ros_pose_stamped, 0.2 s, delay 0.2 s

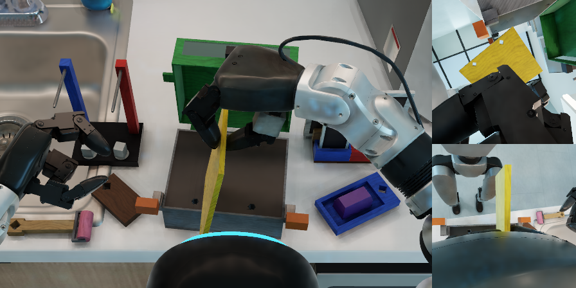R 300 15 194, -36 34 -87, 12 94 32, 5, tips -42 80 117, -35 92 113, -61 44 48. L 291 158 161, -1 -100 -8, 94 -4 33, 26, tips 39 70 122, 40 102 116, 60 45 48. Camera -114 -2 757, 59 3 -81, 4 -100 -2
right_pose: {position: {x: 0.3004, y: 0.0148, z: 0.1944}, orientation: {x: -0.026, y: -0.966, z: -0.171, w: 0.191}}
right_gripper: {position: 0.0053}
right_thumb: {thumb_x: -0.0419, thumb_y: 0.0798, thumb_z: 0.1174}
right_index: {index_x: -0.0349, index_y: 0.0925, index_z: 0.1132}
right_middle: {middle_x: -0.0608, middle_y: 0.0444, middle_z: 0.0485}
left_pose: {position: {x: 0.2907, y: 0.1578, z: 0.1612}, orientation: {x: 0.603, y: 0.422, z: -0.395, w: 0.550}}
left_gripper: {position: 0.0262}
left_thumb: {thumb_x: 0.0387, thumb_y: 0.0703, thumb_z: 0.1220}
left_index: {index_x: 0.0397, index_y: 0.1019, index_z: 0.1164}
left_middle: {middle_x: 0.0604, middle_y: 0.0448, middle_z: 0.0475}

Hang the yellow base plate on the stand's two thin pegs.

right_pose: {position: {x: 0.3067, y: 0.0056, z: 0.1989}, orientation: {x: -0.110, y: -0.911, z: -0.282, w: 0.279}}
right_gripper: {position: 0.0000}
right_thumb: {thumb_x: -0.0419, thumb_y: 0.0791, thumb_z: 0.1176}
right_index: {index_x: -0.0351, index_y: 0.0930, index_z: 0.1134}
left_pose: {position: {x: 0.2886, y: 0.1557, z: 0.1589}, orientation: {x: 0.535, y: 0.430, z: -0.435, w: 0.582}}
left_gripper: {position: 0.0317}
left_thumb: {thumb_x: 0.0385, thumb_y: 0.0709, thumb_z: 0.1219}
left_index: {index_x: 0.0394, index_y: 0.1011, index_z: 0.1162}
